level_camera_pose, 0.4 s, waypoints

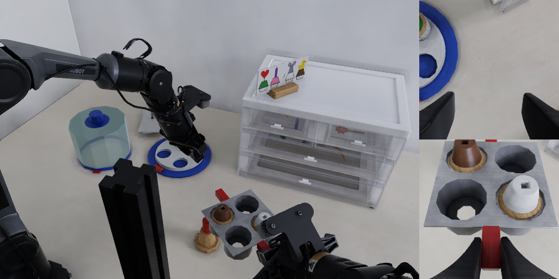R 98 519 344, -37 65 66, 87 0 49, 15. L -44 513 608, 29 94 20, 64 -3 -77, 56. Camera 657, 0 62 78, 100 0 0
R525630336463565566587500549015 L489628402529594520564497423056

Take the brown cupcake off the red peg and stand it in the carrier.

R525630336463565566587500549000 L490620380539592502510498401057
